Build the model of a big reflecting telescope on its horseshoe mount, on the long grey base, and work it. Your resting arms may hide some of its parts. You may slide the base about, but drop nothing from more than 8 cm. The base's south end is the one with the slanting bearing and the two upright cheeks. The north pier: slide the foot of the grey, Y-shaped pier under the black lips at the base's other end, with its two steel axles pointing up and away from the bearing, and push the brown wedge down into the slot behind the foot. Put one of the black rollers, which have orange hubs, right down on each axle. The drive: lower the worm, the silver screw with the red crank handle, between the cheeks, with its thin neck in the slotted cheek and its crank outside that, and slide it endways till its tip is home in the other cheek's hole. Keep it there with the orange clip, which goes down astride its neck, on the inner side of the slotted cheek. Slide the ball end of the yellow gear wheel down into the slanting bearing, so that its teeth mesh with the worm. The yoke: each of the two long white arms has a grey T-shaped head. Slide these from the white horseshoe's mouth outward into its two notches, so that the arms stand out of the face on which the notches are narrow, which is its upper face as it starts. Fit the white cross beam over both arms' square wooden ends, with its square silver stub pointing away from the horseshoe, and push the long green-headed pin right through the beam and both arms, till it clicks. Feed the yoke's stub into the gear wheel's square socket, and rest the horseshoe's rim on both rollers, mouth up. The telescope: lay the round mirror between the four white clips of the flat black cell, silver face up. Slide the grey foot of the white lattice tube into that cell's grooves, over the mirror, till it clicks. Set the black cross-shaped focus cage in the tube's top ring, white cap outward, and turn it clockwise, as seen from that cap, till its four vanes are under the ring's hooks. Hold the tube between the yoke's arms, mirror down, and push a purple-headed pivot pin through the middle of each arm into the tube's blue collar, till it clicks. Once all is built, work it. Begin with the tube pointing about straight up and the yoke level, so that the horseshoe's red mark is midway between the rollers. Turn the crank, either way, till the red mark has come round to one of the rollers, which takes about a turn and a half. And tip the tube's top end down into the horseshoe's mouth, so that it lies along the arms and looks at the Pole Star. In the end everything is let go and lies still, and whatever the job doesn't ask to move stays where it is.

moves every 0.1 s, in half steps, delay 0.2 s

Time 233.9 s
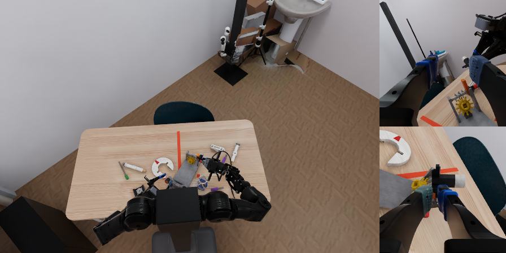C560 R516791363427540556534450580008e573752292 L474771333571462559570539440038e412757271

R485484488531476493493
R483484490531476495493
R483486490529476495493
R485484492531476493493
R483484492531476493493
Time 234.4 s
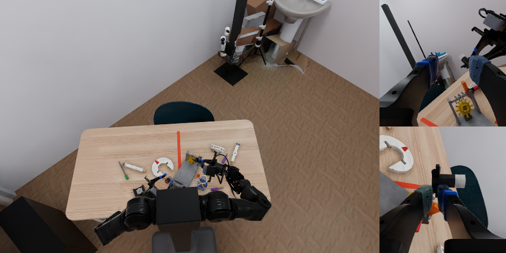C560 R511787360417530547514429569008e573752293 L474771333571462559570539441038e412757271

R483484492531478495493
R483484492530478497493
R483486492531476495493
R481486492531476495493
R481484494531476495493
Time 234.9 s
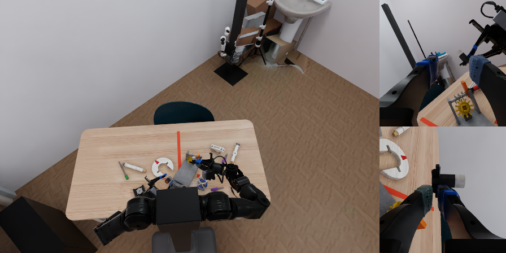C560 R506783357410523536497413548008e572753295 L474771333571462559570539441038e413757271

R481484494531476495493
R481484494530476497493
R481484494530476497493
R481484494530476497493
R481484494530476497493
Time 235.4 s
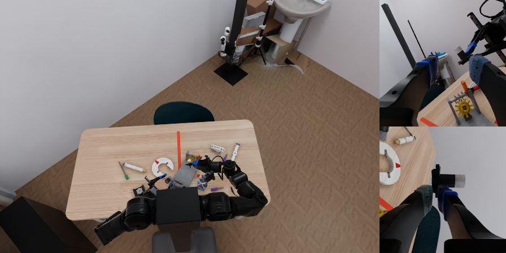C560 R501780354404520521485404522008e570755299 L474771333571462559570539441038e413757271

R479486494531478495493
R479486494531478495493
R477486492530476497493
R477486492532474497493
R477486492532474497493
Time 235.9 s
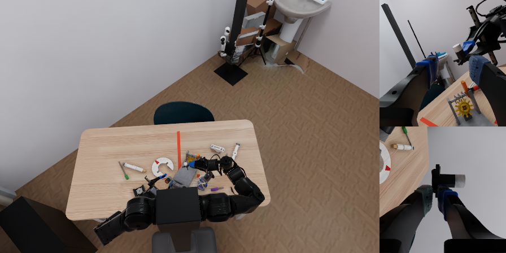C560 R496777352402521506479403492008e568757303 L474772333571462559570539440038e413757271

R477486494530476497493
R475486491530476497493
R473486489532476497493
R471486487532474497493
R471486485530474497493e491492529
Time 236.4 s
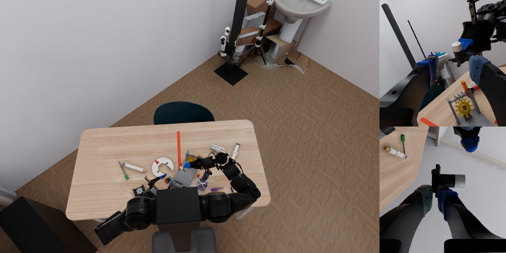C560 R491775349404525491480410462008e565758308 L474772333571462559570539440038e413757271

R479488492518484500493e498488522
R484490494514490497493
R486492495517490496493
R485492492516490498493
R483490492512490499493
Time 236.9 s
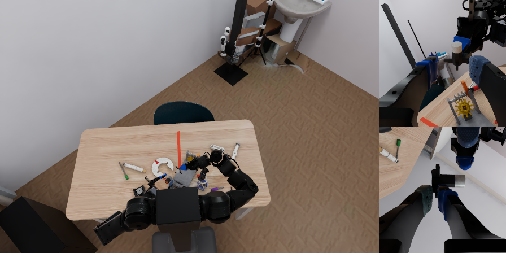C560 R486773346406530482484418445008e563758312 L474772333571462559570539440038e413757271

R489494493506494499493
R490494495506494499493
R491496493508492497493e503488512
R487494491510492497493e502486516
R492494495508496499493
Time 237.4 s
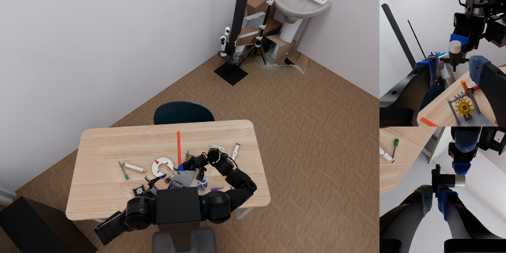C560 R483772344408533478487422438008e562758314 L474772333571462559570539440038e413757271

hold
hold
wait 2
L511494507
L521490512500502502500
L525488513502502504500
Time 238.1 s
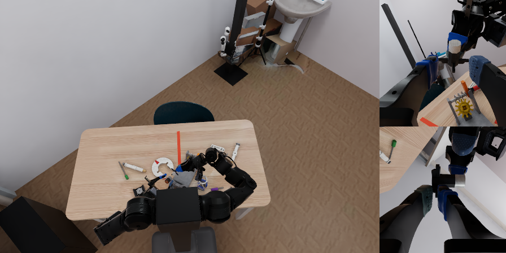C560 R482771343409534477488425435008e562756316 L474772334571463560570539440038e413758271

L519486510
L515488510
L513490509
L513490509
L515490510
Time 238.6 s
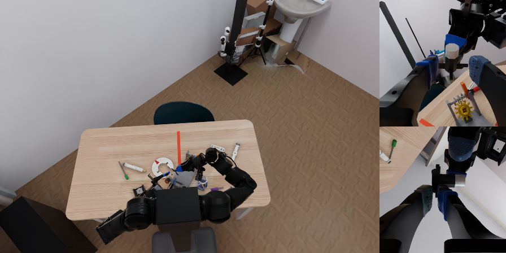C560 R482771343409534477488425435008e562756316 L479770336572464560569541441038e414759272

L515490510
L511490507
L506494505
L502496500
L502498500502502500462
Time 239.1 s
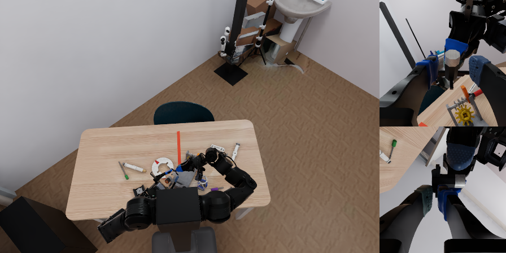C560 R482771343409534477488425435008e562756316 L481769338572464559569540441038e415760273

L502498500500502500462
L502498500500502500476
L502498498500502500485
L502498498500502500485
L502498498500502500485
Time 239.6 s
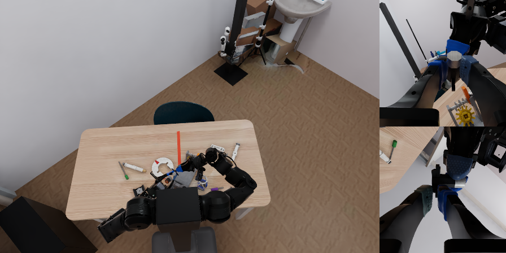C560 R482771343409534477488425435008e562756316 L481769338572464559570540441016e415761273

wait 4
R500500500500500500514
R500500500500500500509
R500500500500500498506
hold
hold
hold
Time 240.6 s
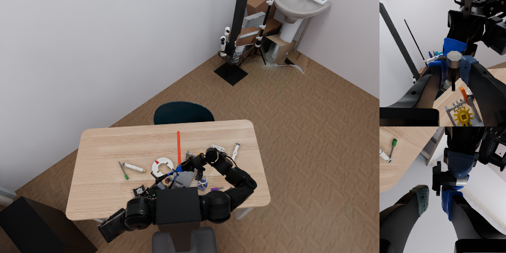C560 R482771343409534478488425435017e562756316 L482769338573464558569540439016e415761273

R502504498
hold
R512498503
R522494504
R525492507
R521496508
R519496508
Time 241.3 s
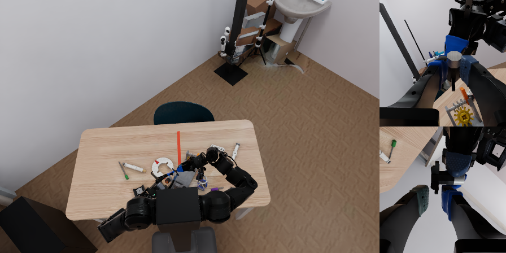C560 R484770343409534477488425435017e563755315 L481769338573464558569540440016e415761273

R517496506
R517496506
R517496506e512482501
R517496506e512480501
R514500505
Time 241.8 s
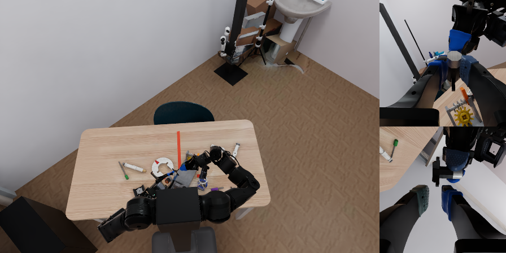C560 R487768344409534476489425435017e565753315 L481769338573464558569540440016e415761273

R506500505
hold
hold
R514508501492506501500
R524516500484512502500
R540528498474520501500
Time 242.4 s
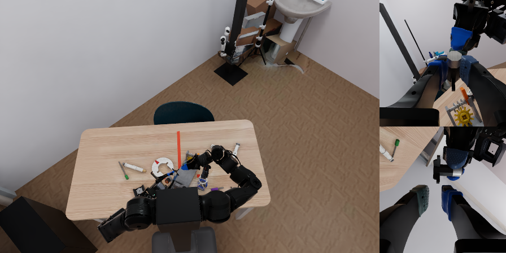C560 R489768345409534477488424436017e567751314 L481769338573464558569540440016e415761273

R547534497468524501500
R553538495464524498500
R551538495464524498500
R551538495466524501500
R549536493466522501500
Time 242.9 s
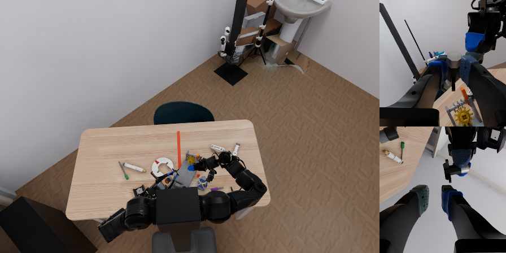C560 R499774345405527487481411459017e571749308 L481769338573464558569540440016e415761273

R547536493464522500540
R545534493462520500540
R545534491462518500540
R543532492464520500524
R541530492464520500512
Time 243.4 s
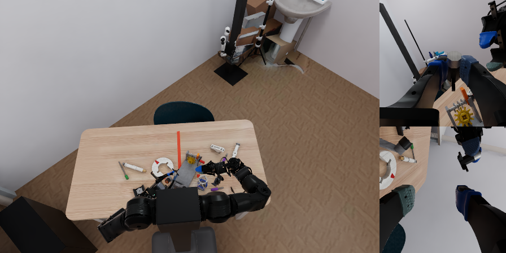C560 R509780345402521498479403491061e574746303 L481769338573464558569540440016e415761273

R539528490462518500500
R535528490462516502500
R533528489462516502500
R531526489464516502500
R529524491464516502500
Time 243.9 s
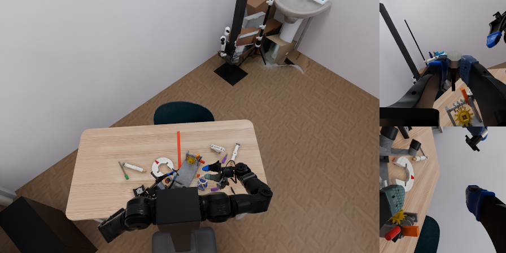C560 R517786344402519507483404524073e575745300 L481769338573464558569540440016e415761273

R527524491462516502500
R525524491462516502500
R523524488463516504500
R523524488463516504500
R519526488462516502500
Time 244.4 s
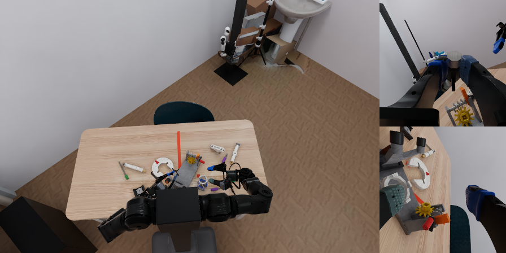C560 R523792343403519516492416554073e575745299 L481769338573464558569540440016e415761273

R515524489464516502500
R515526489463516504500
R515528491463518504500
R511532491463518504500
R505534488463516504500
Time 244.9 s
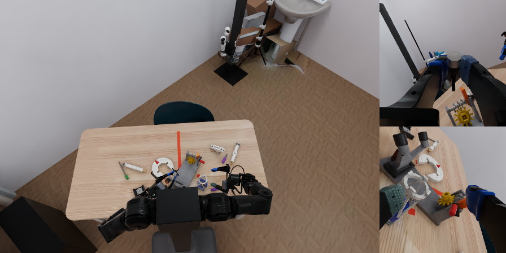C560 R528797342405522524505437578073e575746298 L481769338573464558569540440016e415761273

R503538488463516504500
R501540490463518504500
R497546490463518504500
R493548487463518506500
R489554489463518506500
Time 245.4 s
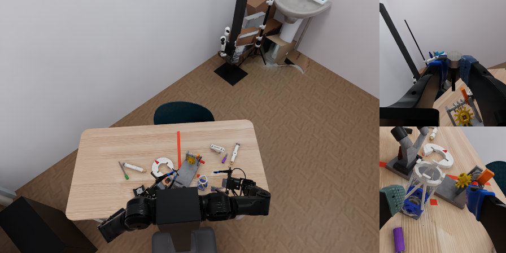C560 R529806340409528530520464591073e574749297 L481769338573464558569540440016e415761273

R487558489465518506500
R489540493478512504500
R489534493483508504500
R490532497485510505500
R488534497484510502500
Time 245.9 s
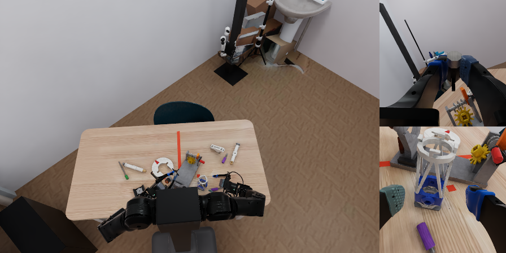C560 R528817339412532535532487594073e570755297 L481769338573464558569540440016e415761273

R488530495486508503500
R492520495492504503500
R494516495494504503500
R492514497494504503500
R492514499494504503500
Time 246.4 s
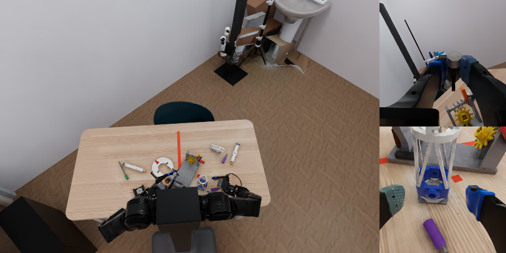C560 R527823338414535537538496593073e567759297 L481769338573464558569540440016e415761273

R492516499494504501500
R494516497494504501500
R494512499496504502500
R496506500
hold
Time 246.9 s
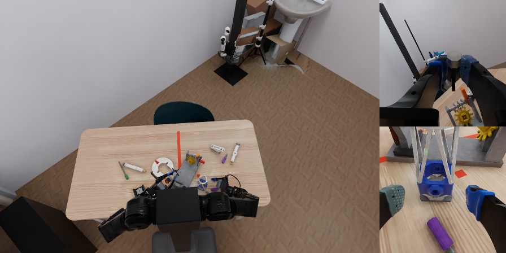C560 R525827338414535538540501591073e565761297 L481769338573464558569540440016e415761273

hold
hold
R485508505
R475512508498500502500
R475508508
R479506510
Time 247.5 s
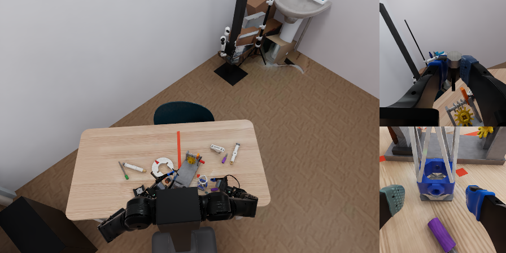C560 R523828338415535538541502591073e564763298 L481769338573464558569540440016e415761273

R481508508
R479508508
R485506505
R487504505
R487504507
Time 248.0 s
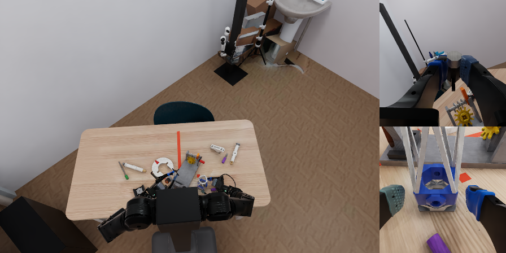C560 R519830340414535538541502591073e561765299 L481769338573464558569540440016e415761273

R485504507
R485504507
R490504503
R496502502
R498500500500498500460
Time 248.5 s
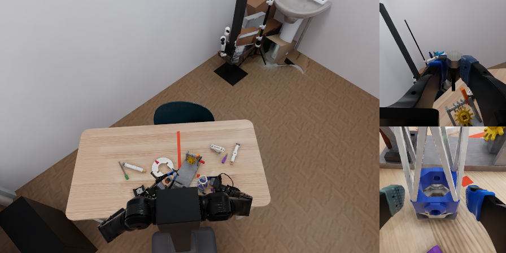C560 R516831341414535538541502591073e560767299 L481769338573464558569540440016e415761273

R500500500500498500460
R500498500500498500460
R500500500500500500460
R500500500500500500460
R500500500500500500460
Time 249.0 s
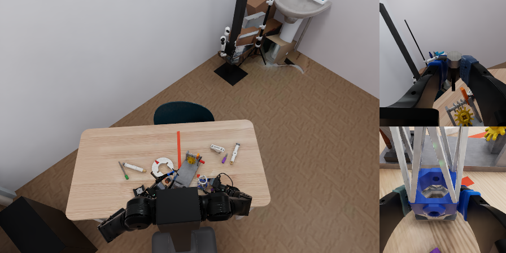C560 R516831341414535537541502591048e560766299 L481769338573464558569540440016e414760273

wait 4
R500478500 L487494489494504499490
R500458500 L476488477486508499490
R487440505508494497490 L470490463478510498490
R479438510513488491490 L470496457474510495490
R462434514519482490490 L484498460478508496490
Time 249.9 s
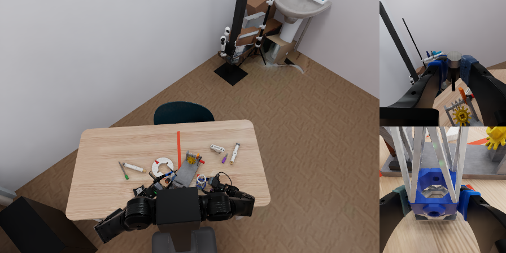C560 R514825341414536536539501592048e563763299 L478766335574466558567535435016e411756272

R456438516526478487490 L495498469482506498490
R468454515521484490490 L500498482488504499490
R464454516521484492490 L499500492494502499490
R456452516524480486490 L498502496
R462456514519486494490
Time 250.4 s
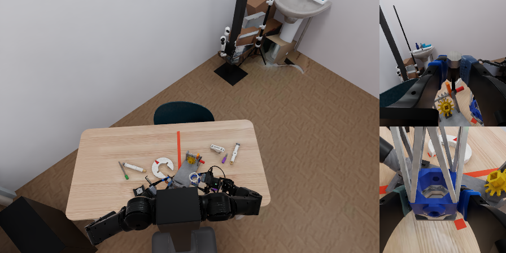C560 R505815343414542528524484596048e568757300 L476765329575470559565526429016e407749270

R461458512519486494490
R453460509521482488490
R451456509519482494490
R455460507517486496490
R457470504515488495490
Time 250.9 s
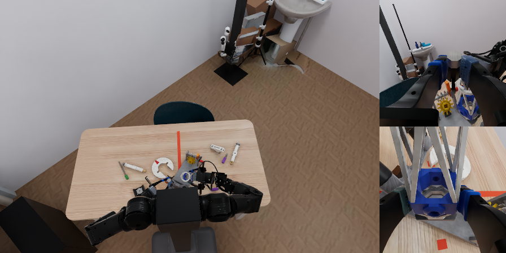C560 R495805346414546523508467594048e568756303 L476765329575471559565526429016e407748270

R458470502514488497490
R464476502510490497490
R470478501508492497490
R480484500506496501490
R484486500506496501490
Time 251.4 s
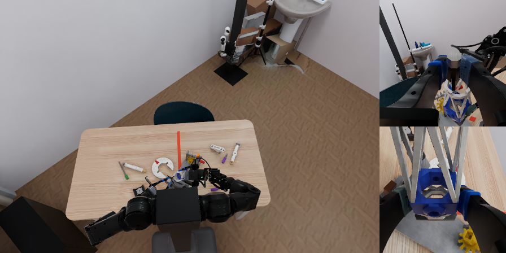C560 R487801347415549520498459591048e566757306 L476766329576471559565525429016e407748270

R486488499504494498490
R484484498504494498490
R484484498506494499490
R484486498506494499490
R486488499504494498490
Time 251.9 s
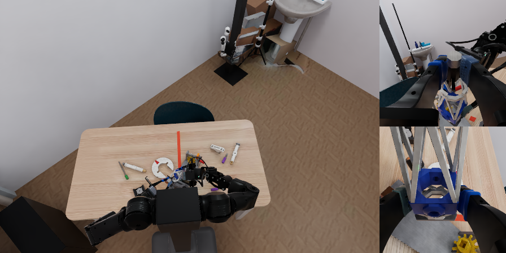C560 R484798347416550519494456589048e565758307 L476766329576471559565525429016e407748270

R490490499
R494492499
R496496500
R498496500
R498496500
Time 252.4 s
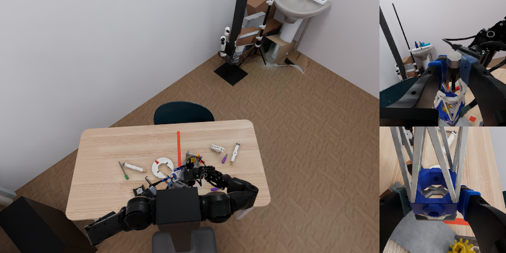C560 R483797347416551518491454589048e565758308 L476766329576471559565525429016e407749270

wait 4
L503506506500502500490
L507512513500504498490
L505508511
L505508511
L505510509502502498490
L505510511
L505508511
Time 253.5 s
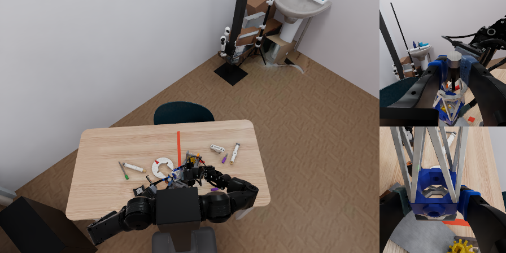C560 R483797347416551518491454588048e565758308 L476768331576471558564523427016e408751271

L505510509
L505512509
L506506505
L504500502
hold
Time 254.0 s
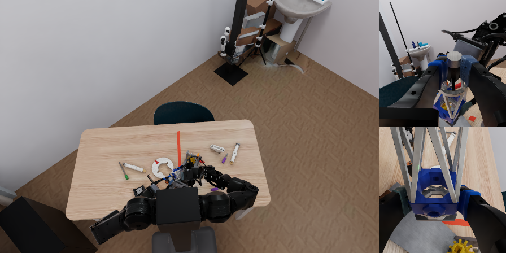C560 R483797347416551518491454588048e565758308 L477770332576470557564524427016e410754272

hold
L504504502504502500490
L503508506
L503510508
L503508506502502500490
L504506502504506502490
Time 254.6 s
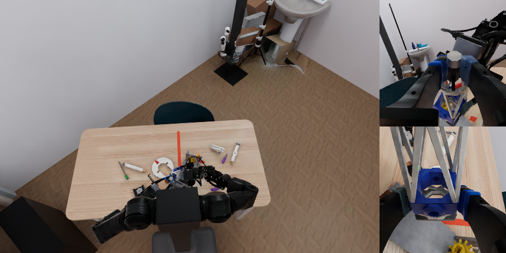C560 R483797347416551518491454588048e565758308 L477772333577470556564525427016e411755272

L502502502504508504490
L502502502503512506490
L502502500505516511490
L502500500507518511490
L500500500505516511490
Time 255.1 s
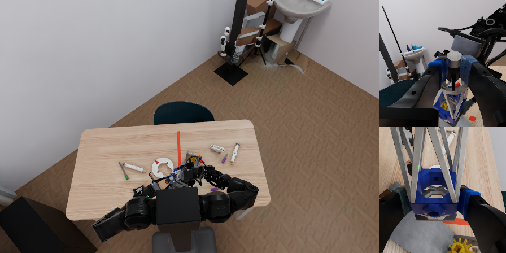C560 R483797347416551518491454588048e565758308 L478772334582471549557528423016e411756274

L502500500503510506490
hold
hold
hold
hold
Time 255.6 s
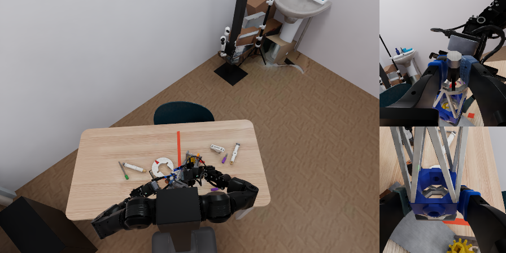C560 R483797347416551518491454588048e565758308 L478772334586474543550532419016e409755277

L500502500504508504490
L500502500505514509490
L502500502505518513490
L502502502505520513490
L500502502507520513490
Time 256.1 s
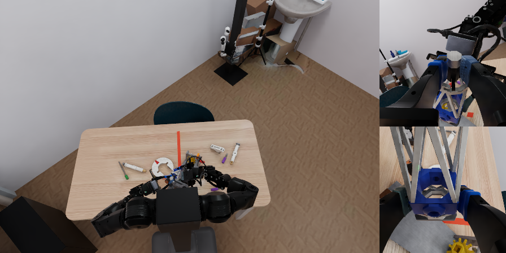C560 R483797347416551518491454588048e565758308 L478772333591477535542536416016e409755279

L500500502507520513490
L500500500507518513490
L500500500507518511490
L502500500505518511490
L502502502507518511490
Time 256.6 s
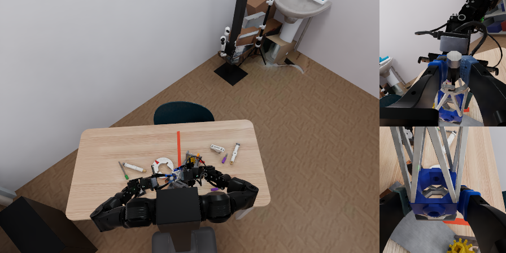C560 R483797347416551518491454588048e565758308 L478772333597485518523543413016e408754284

L502500502507518511490
L502500502505518511490
L502500502505516509490
L502500502507514509490
L502502500505510507490
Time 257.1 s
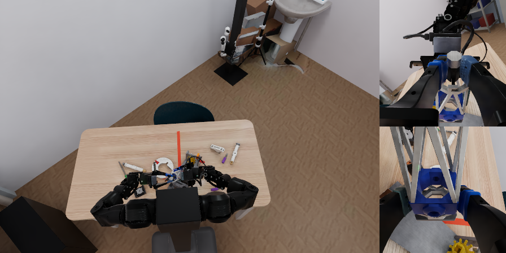C560 R483797347416551519492454588048e565758308 L478772333600492503506547412016e408753289

L502502498502504504490e497492512
Le497492508
L502504500
L502504502
L502504502
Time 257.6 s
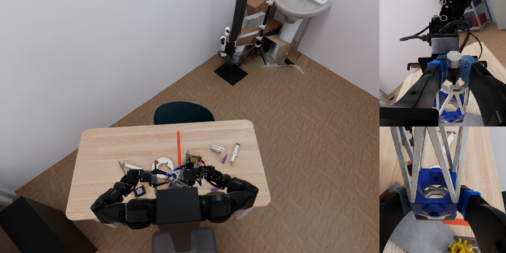C560 R483797347416551518492454588048e565758308 L478772333600494499502548412016e407752291

L500504502
L500504502
L500504502
L500504502
L500504502
L502504500
hold
L500502500500500500514
L500500500500500500513
L502498500500500500511
R501502506
R501502506
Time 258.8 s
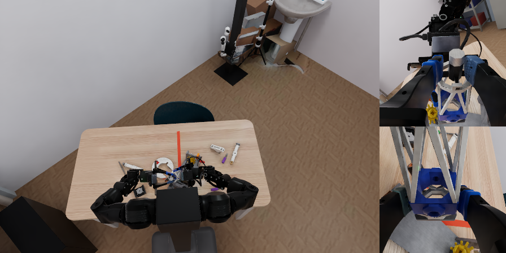C560 R482797346415551517490455589048e565758308 L478772333600495499501548412027e407752291

R502502504
R504502504 L480500500
R504502504 L458502502
R504502504 L450512501494484499500
R504502504 L454522501490470501500e479468470
R504502504 L459532492482464498500e482470462
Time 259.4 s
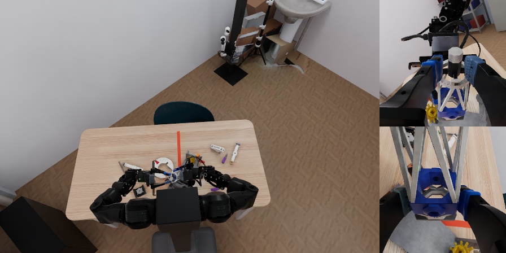C560 R482797346415550517491455589048e565758308 L473772334600494501504549413028e406750289

R502502504 L463536486480464498500
L467538487480464496540
L469538485480464496540
L471538487480462496540
L471538487478462496529
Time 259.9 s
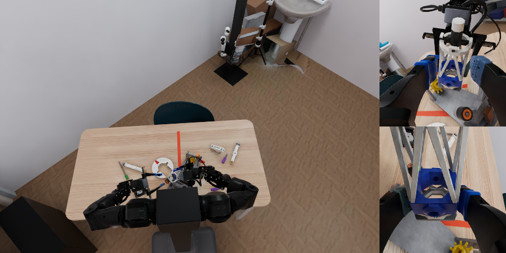C560 R482797346415550517491454588048e565758308 L465779333594492533534538414061e403745282

L475538485479462494518
L475538485481464494507
L477538486481464494500
L479538488480462496500
L481538486478462496500
